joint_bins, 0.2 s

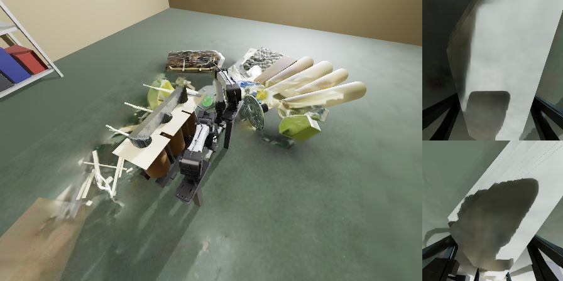R joints -50 187 71 16 -11 32, 146 -375 18, 5 26 -97, -99 -11 -7, 98. L joints -74 193 121 -17 -4 9, 124 -148 17, 8 0 -100, -99 -11 -8, 98. Camera -187 459 1076, 25 -53 -81, -90 -43 0

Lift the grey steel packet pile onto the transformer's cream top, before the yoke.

129 126 127 128 128 129 255 128 127 127 128 128 128 255
